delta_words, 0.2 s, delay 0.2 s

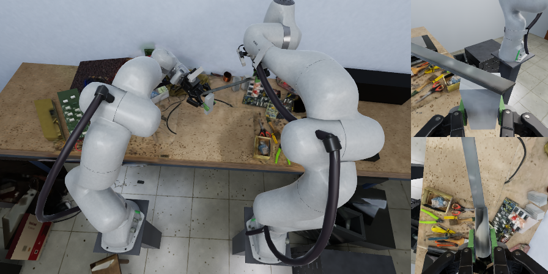R 247 748 734, -4 100 1, -25 -2 97, 23. L 42 830 637, 72 33 -61, -64 -4 -77, 42. Camera 1109, 2 87 49, 100 -2 0

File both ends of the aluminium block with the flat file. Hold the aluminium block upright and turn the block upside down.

R left 4 up 5 away 1 ccw 1 tipleft 2 close 22 L left 5 up 10 away 7 tipaway 1 cw 3 tipleft 2 close 40
